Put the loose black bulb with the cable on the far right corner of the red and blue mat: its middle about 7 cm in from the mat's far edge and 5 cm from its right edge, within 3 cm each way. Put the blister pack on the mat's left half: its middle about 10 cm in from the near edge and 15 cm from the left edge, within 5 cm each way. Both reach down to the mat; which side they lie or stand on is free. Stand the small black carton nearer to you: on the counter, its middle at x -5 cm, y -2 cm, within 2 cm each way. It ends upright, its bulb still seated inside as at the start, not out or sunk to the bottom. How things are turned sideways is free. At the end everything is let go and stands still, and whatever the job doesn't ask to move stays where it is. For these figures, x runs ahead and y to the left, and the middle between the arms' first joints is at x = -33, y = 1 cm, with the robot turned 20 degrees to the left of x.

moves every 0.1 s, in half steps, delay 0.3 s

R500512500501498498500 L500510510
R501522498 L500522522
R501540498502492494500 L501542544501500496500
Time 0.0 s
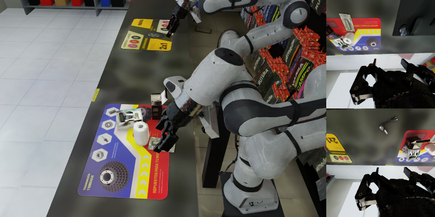C542 R507653570453588503497502400087e655608544 L494648376450586500494497400087e646609380

R501546498504488491500 L503554556500502493500
R503560499505482486460 L502570572499502487500
R501566498506478485460 L498580581498502484500
R503578499506474480460 L497588590498504482460
R501584498509470477466 L500586589500504483460
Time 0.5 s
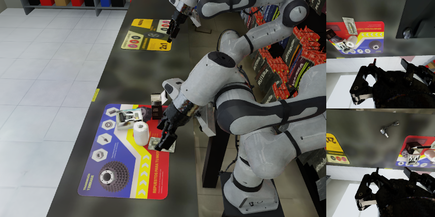C542 R508661569458591502504504400086e653606546 L495657385454589501493497400087e644607379

R501590498510468475476 L501586588500502483460
R501592498510468475486 L500586589500502483469
R503592499510468475500 L499586591498502482480
R503590499510468475500 L499586591499504480490
R503588499507468476500 L500586589500504483500
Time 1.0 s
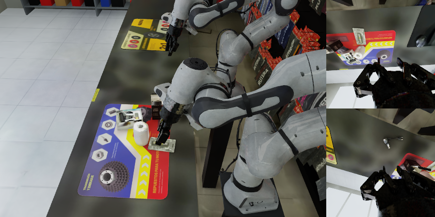C542 R510683569478598501532508406044e641595552 L496680408469595501489497401059e629595379

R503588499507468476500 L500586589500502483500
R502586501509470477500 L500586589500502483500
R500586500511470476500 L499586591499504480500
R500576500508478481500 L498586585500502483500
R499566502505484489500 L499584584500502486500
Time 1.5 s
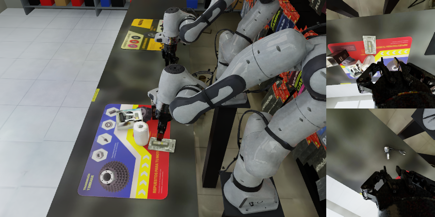C542 R512707568501600505560504420041e616584555 L498704431486599500486498401043e600582387

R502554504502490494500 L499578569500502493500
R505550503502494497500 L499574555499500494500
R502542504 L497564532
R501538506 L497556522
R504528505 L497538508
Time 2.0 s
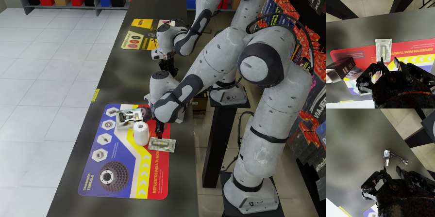C542 R513725568512599512573499431041e592580555 L498726451499600500483500401043e569582399

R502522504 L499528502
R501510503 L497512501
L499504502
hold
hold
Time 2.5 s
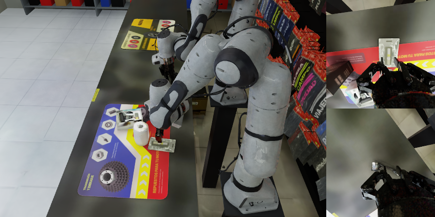C542 R514733569512598512573499432041e584581555 L498737455500600500483500401043e557586403

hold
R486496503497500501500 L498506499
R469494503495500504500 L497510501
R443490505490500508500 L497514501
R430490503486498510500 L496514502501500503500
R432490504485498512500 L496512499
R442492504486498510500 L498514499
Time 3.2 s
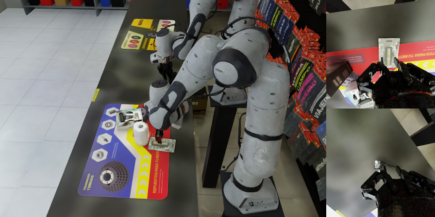C542 R509732570510599510573500432041e582581555 L498738455500600499484500401043e555587403

R464516500491498506500 L498512499
R477538499495500504500 L497512501
R488558497 L497510501
R494562498 L497510501
R497544498 L497510501
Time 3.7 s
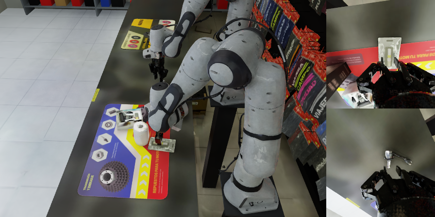C542 R496731572502600500574499433041e574583555 L497741455499600500484499401043e552588404

R497530498 L497508501
R497510498500500500460 L499506502500498500460
R498504499500500500460 L499502502500498500460
R498502499500500500461 L499500502500500500460
R499502497500500500471 L499502502500500500469
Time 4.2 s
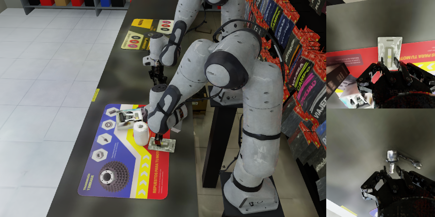C542 R495743571501600500574499433040e562587554 L497743455499600500484499401042e551589405

R499504497500500500480 L500502500500500500479
R499504497500500500484 L500502500500500500480
R501504498500500500484 L500502500500500500480
R500504500500500500484
R498486496 L506486499
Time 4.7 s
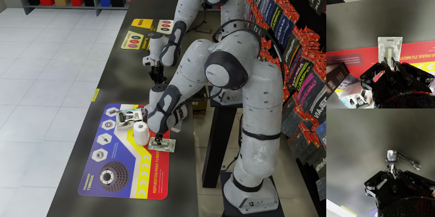C542 R494743571501600500574499433016e562587554 L497744455499600500484499401020e551589405

R495466494 L511470495
R493446493 L517454492
R495442494 L518448491
R499470497 L512470496
R501492498 L506490499
R502504501
hold
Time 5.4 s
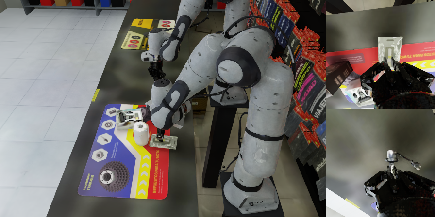C542 R493734570501600500574500433016e570584555 L499736454499600500484499401020e558586403

hold
hold
hold
hold
hold
